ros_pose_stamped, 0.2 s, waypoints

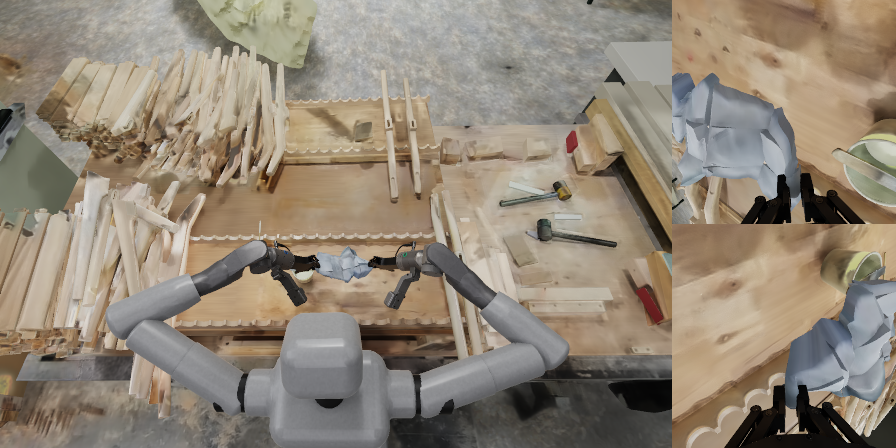R 398 -124 160, 29 59 -75, 0 79 62, 9. L 392 59 160, 25 -55 -80, -17 79 -60, 9. Camera -88 -28 1207, 52 2 -85, 1 -100 -2
right_pose: {position: {x: 0.3984, y: -0.1244, z: 0.1595}, orientation: {x: 0.050, y: 0.935, z: 0.322, w: 0.140}}
right_gripper: {position: 0.0087}
left_pose: {position: {x: 0.3923, y: 0.0595, z: 0.1595}, orientation: {x: -0.121, y: 0.940, z: -0.305, w: 0.093}}
left_gripper: {position: 0.0087}

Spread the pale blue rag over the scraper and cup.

right_pose: {position: {x: 0.4081, y: -0.0999, z: 0.1672}, orientation: {x: 0.041, y: 0.931, z: 0.332, w: 0.143}}
right_gripper: {position: 0.0000}
left_pose: {position: {x: 0.3962, y: 0.0865, z: 0.1657}, orientation: {x: -0.133, y: 0.934, z: -0.315, w: 0.102}}
left_gripper: {position: 0.0000}
